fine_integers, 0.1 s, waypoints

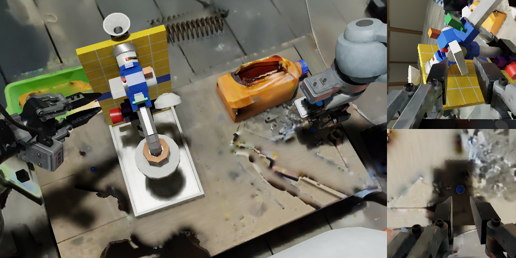R 360 -385 52, 0 0 -100, 100 0 0, 22. L 459 53 315, 23 -89 -40, -32 32 -89, 29. Camera 100 30 984, 35 -15 -92, -39 -92 0
35963,-38471,5167,-22238,-22172,-27,2159,45867,5332,31535,-6314,25438,-17199,2873

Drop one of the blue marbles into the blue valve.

36034,-38419,5217,-22230,-22172,-42,2050,46045,5325,31260,-7548,25067,-17835,2879
